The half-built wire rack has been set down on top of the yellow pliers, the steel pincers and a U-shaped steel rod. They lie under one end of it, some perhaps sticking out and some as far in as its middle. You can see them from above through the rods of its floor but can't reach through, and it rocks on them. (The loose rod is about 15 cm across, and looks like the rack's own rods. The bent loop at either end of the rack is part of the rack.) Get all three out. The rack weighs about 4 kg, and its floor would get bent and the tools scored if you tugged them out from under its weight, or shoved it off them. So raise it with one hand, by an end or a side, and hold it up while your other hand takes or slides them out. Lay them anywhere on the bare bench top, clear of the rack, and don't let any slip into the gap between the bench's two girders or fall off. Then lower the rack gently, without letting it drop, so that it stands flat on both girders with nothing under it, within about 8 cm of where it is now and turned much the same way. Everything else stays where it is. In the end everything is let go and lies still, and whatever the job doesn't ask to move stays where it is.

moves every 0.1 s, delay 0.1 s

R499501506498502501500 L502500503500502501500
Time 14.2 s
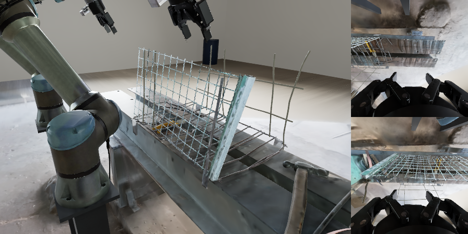C522 R516509422541587527445500583088 L414509574540588527443501582087

R497502513495503502500 L504500506500503501500
R493506531489506504500 L509501515500507503500
R490508543485509505500 L512501522500510504500
R485512558481511506492 L517502530500514506500
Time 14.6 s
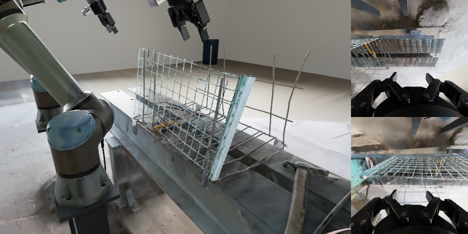C522 R513511432538591514450507587088 L416510578539589524450499587087

R483513563479511506492 L519501532500515506500
R480516567478509506488 L520502534500516507500
R480517567479507505495 L519502534501516507500
R477519565481504504492 L518503531501515506500
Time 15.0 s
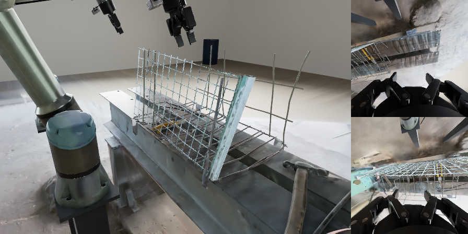C522 R507516455530594485460527588075 L423510590535592517468495595087

R476520565482502503500 L516502528500513505500
R474523563484500502492 L511501520500509504500
R474524563485499501495 L507501514500506503500
R472527560486496500492 L503501506
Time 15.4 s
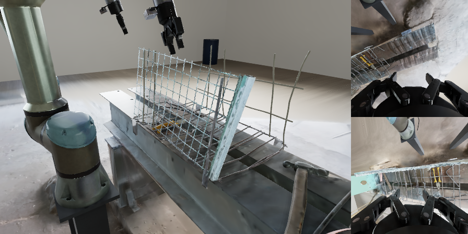C522 R498525478527590465460544580067 L428511598532594513482493598087

R472528559487495498500 L502500503
R471531557488492497492
R471532556489491495495
R470535553491489494492
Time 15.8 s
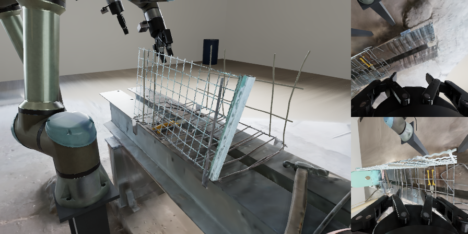C522 R488535500533582453455557568059 L428511599531594513482493598087

R469537552492488492500
R469540550494486490492
R469542550494485488500
R470544546496484486492
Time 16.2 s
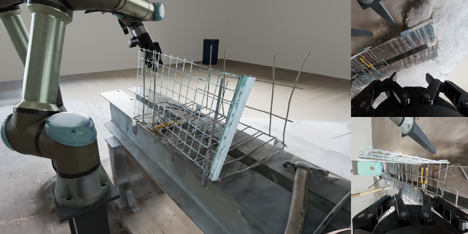C522 R477549518550573453452568555051 L428511599531594513482493598087

R470547544496483484500
R472550541498482483493
R474553540498482483500
R477556537499486486495
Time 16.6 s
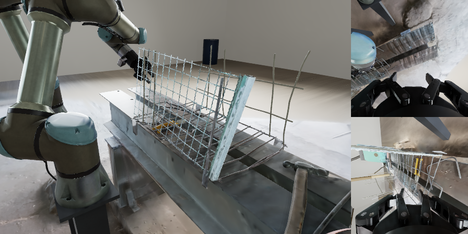C522 R467567534573558465457580541044 L428511599531594513482493598087

R479558535499490489500
R484556530500495494500
R487550527500497497500
R493536518
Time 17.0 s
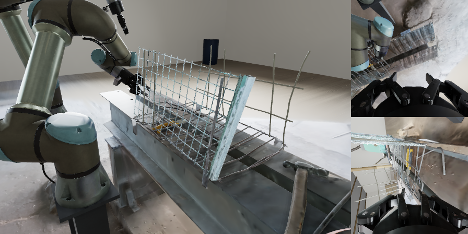C522 R461587545582550471461584537042 L428511599531594513482493598087

R495525512
R498511505
R498504503
hold
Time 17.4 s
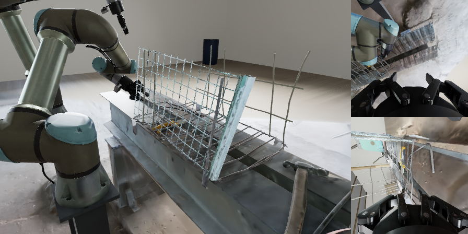C522 R460594548582550471461585537042 L428511599531594513482493598087

hold
R504503499
R508506498
R519513494
R526517492
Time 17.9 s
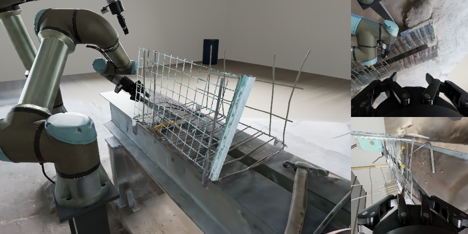C522 R462595548582550472461585537042 L428511599531594513482493598087

R529519490500500500493
R527517491500500500493
R518512494500500500492
R512508496
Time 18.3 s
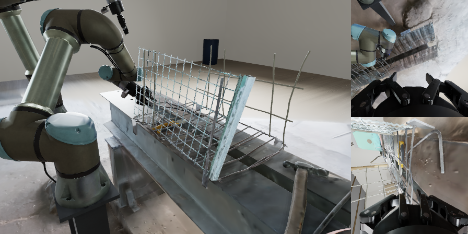C522 R472602544582550472461584537035 L428511599531594513482493598087

R504504498500500500495
R503503499
hold
hold
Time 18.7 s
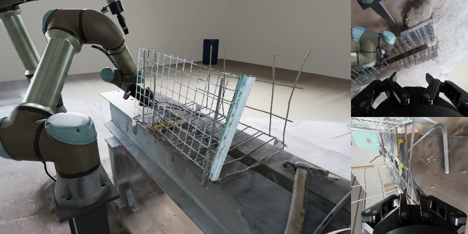C522 R473602544582550472461584537030 L428511599531594513482493598087

hold
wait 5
R500499500500500500470
R500499500500500500470
R500500500500500500471
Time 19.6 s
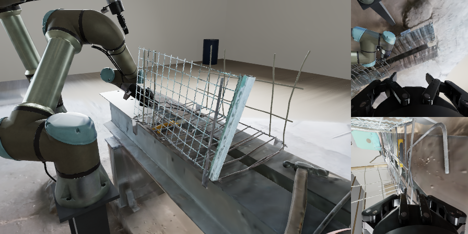C522 R473603544582550472461584537012 L428511599531594513482493598087

R500500500500500500488
R500499500500500500493
R500499500500500500493
R500499500500500500493
hold
R500497500
R500495500501500501493
R501487499502500502493
R502478498503500502493
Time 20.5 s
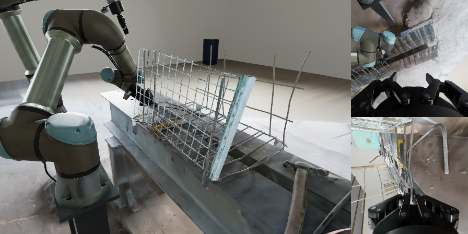C522 R473602544581551472460584537007 L428511599531594513482493598087

R503466497505500502493
R503461497506500503493
R504454496507500504493
R504451496507500505493
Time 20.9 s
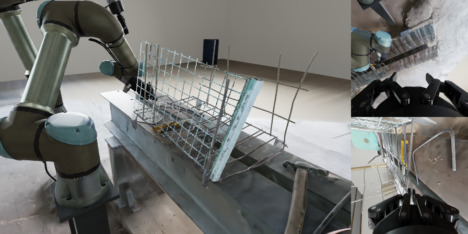C522 R474590542579556475457580542007 L428511599531594513482493598087

R504448496508500505493
R503448496508500505493
R504448494508500505493
R505448493508500505493
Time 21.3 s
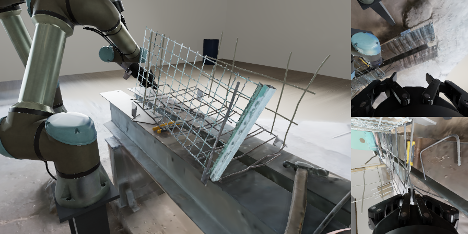C522 R475572541575563480452572549007 L428511599531594513482493598087

R507448491508500505493
R507449491509500505493
R508449488509500505493
R509450486508500505493
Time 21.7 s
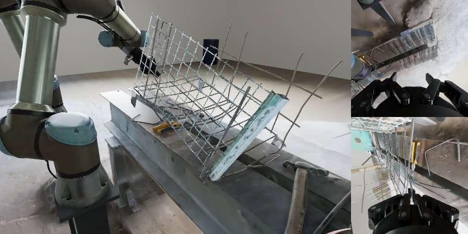C522 R478555537570570487447564556007 L428511599531594513482493598087

R511451484508500505493
R512452482508500505493
R514453481508500505493
R514453480508500504493
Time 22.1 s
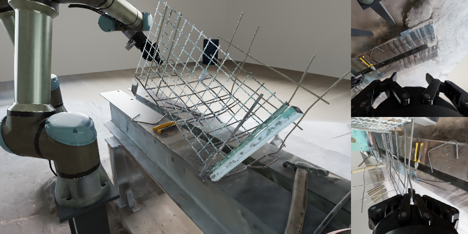C522 R482538530566575493444555562007 L428511599531594513482493598087

R515454479508500504493 L503505498500501500500
R515455477508500505493 L506510496500503501500
R517456477508500505493 L514523491500506502500
R517457475508500505493 L520532488500508504500
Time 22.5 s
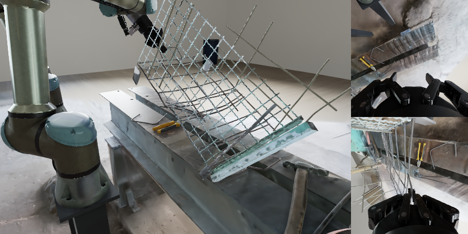C522 R488522523561579501440545567007 L431514598531594512486492599087

R519458474508500505493 L529544482500511505495
R519458473508500505493 L533549480500513506495
R520460473507500505493 L538553477500515506492
R519461472507501505493 L540552476500515506500
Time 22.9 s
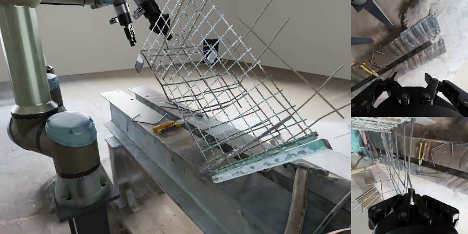C522 R494508513556583509438534570007 L442531590526596507502492600082

R518465474507500504493 L542552474500515506494
R516469475507500504493 L543551474500515506500
R512478483505500503493 L544549474501515507494
R508485488503500502493 L544547474501514507500
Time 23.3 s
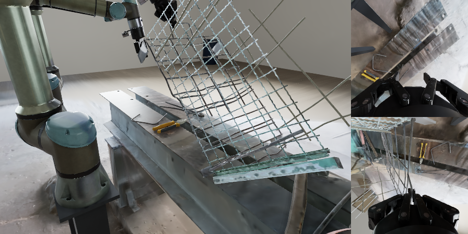C522 R500497504551584515436525573007 L458549581520598503522493597076

R503493495 L545545473501514506495
R501495497 L545542474500514505500
L545540473500514506495
L545539474500514506500
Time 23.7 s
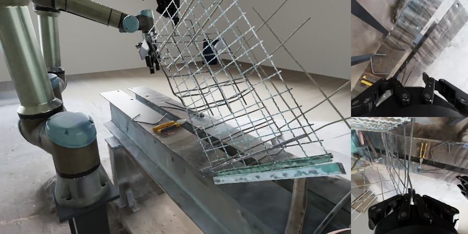C522 R501496503551585516436525573007 L474565570512599501539494592071

L546539473500514506494
L546539473500514506500
L547538472501513506495
L548538472501512505500
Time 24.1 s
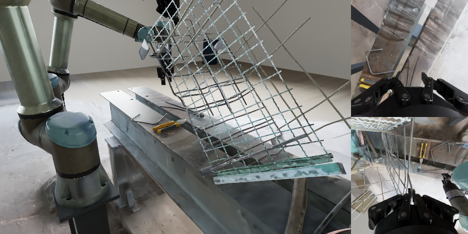C522 R501496503551585516436525573007 L491579560504600500555498583065

L549538472500510504500
L549538471500508503500
L545534473500505502500
L540531476
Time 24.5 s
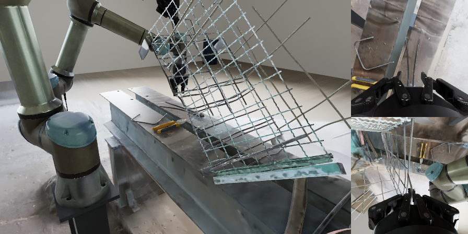C522 R501496503551585516436525573007 L509593549500600500564500577063

L528521485
L519515489
L508506495
L504503498
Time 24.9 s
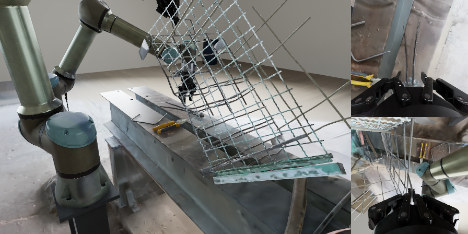C522 R501496503551585516436525573007 L517599544500600500564500577063

hold
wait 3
L500506500
L500512499
L500525499
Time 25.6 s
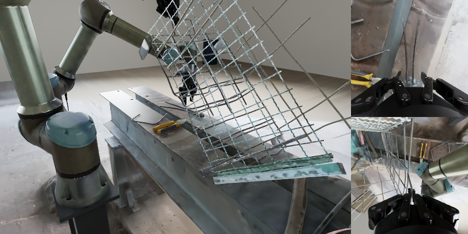C522 R501496503551585516436525573007 L517601544500600500564500577063

L500534499
L500533499
L499527499
L499516499
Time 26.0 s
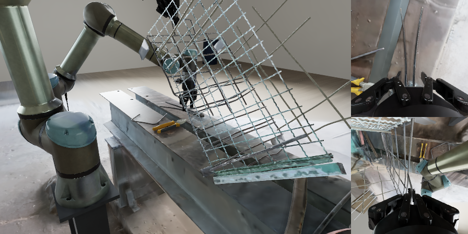C522 R501496503551585516436525573007 L518611544500600500564500577063

L499510499
L499504499500500500495
L499502499500500500495
L499501499500500501460
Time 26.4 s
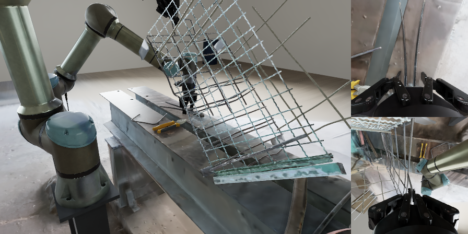C522 R501496503551585516436525573007 L517614544500600500564500577058

L499501499500500501460
L500500500500500500460
L500500500500500500460
L499500500500500500463
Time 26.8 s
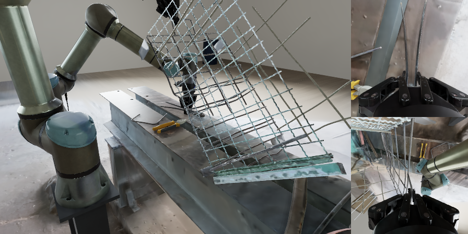C522 R501496503551585516436525573007 L518614544500600500564500577037

L499501500500500500463
L499495500500500500463
L499490500
L499478500
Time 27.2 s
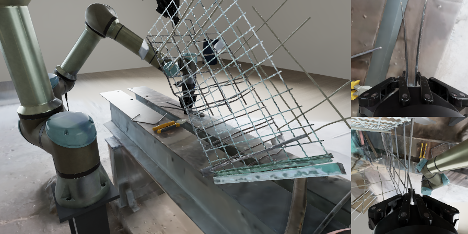C522 R501496503551585516436525573007 L517613544499600500564500577037

L502468500
L502470500
L502477500
L502488500
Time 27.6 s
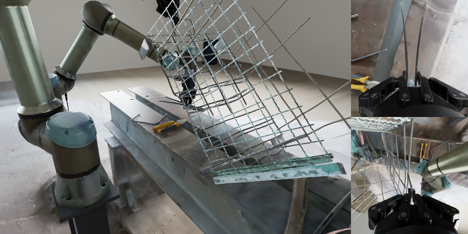C522 R501496503551585516436525573007 L517605544499600500564500577037

L502492500
L501497500
L501497500
L501497500
L501497500
L501497500
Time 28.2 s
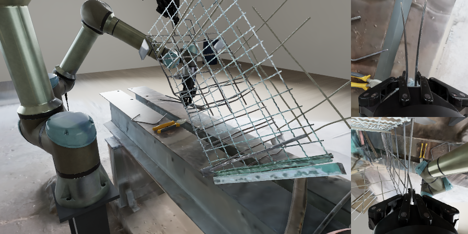C522 R501496503551585516436525573007 L517603544500600500564500577037

L501498500
hold
hold
hold
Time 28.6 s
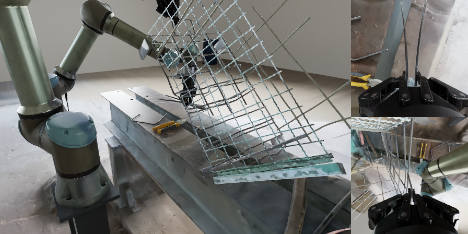C522 R501496503551585516436525573007 L517603544500600500564500577037

L496500506
L492500511500501500490
L481500527500503500490
L474501537500505500490
L465501552500507500490
L461501556500507500490
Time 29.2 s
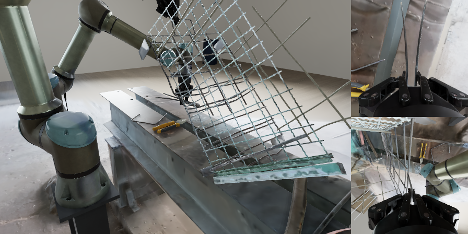C522 R501496503551585516436525573007 L509603556500600500568500573037

L458500561500507500490
L458500560500507500490
L458500560500508500490
L457501560500508500490
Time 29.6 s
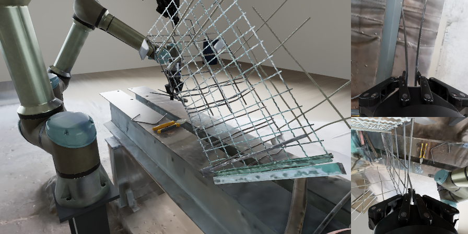C522 R501496503551585516436525573007 L494602579500600500575500566037

L458501560500508500490
L458501560500507500490
L463506553500506500490
L467511547500506500490
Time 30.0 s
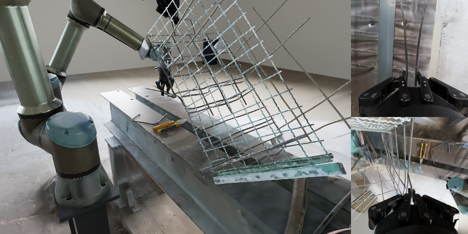C522 R501496503551585516436525573007 L480602601500600500581499559037

L477520532500504501490
L484526521
L493526508
L496523503
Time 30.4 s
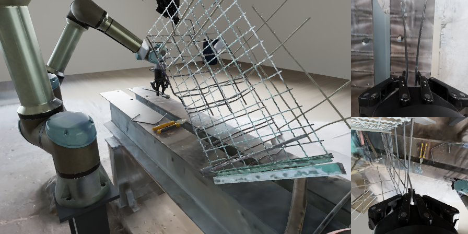C522 R501496503551585516436525573007 L474609610500600500583500556037

L498516499
L498511499
L498505500
L498504500
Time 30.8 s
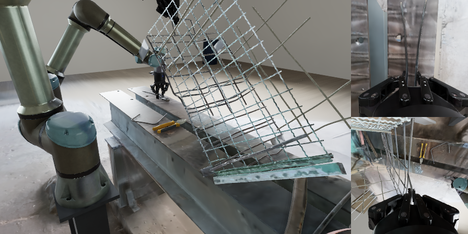C522 R501496503551585516436525573007 L474613610500600500583500556037

L499503500
L499503499
L498503499
L499502500
hold
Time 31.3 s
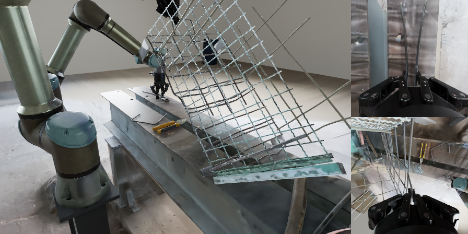C522 R501496503551585516436525573007 L474614610500600500583500556037

hold
hold
hold
L500499500500501499525
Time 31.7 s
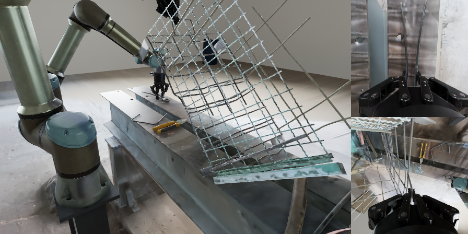C522 R501496503551585516436525573007 L474614610500600500583500556036

L500499500500501500525
L500494500500501500525
L500489500500500500519
L500478496500499500506
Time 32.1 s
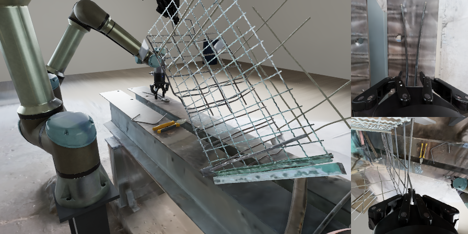C522 R501496503551585516436525573007 L473612610500600500583500555061

L499470493
L498467478500497500500
L496472467500495499500
L493484447500492500494
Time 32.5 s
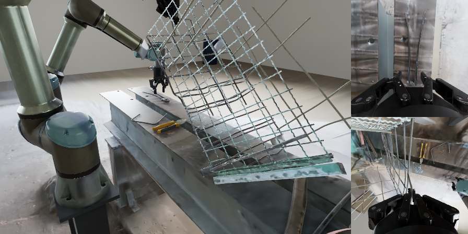C522 R501496503551585516436525573007 L473602604500600500581500559061

L491492437500490500494
L490499428500489500490
L490499429500488499495
L490500428500488500492
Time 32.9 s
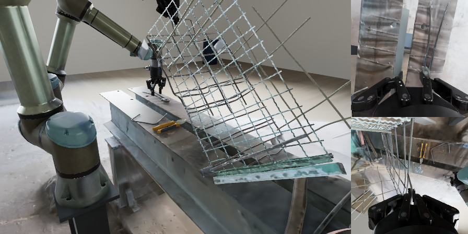C522 R501496503551585516436525573007 L469600580500600500572500569051

L490499428500488500495
L490500428500489500492
L489500428500489500495
L489500428500488500492
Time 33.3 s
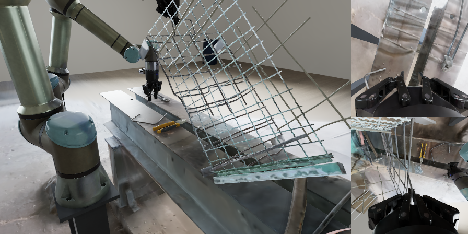C522 R501496503551585516436525573007 L465600554500600500561500579043

L490499428500488500495
L490500428500488500492
L490500428500489500495
L490500436500490500493
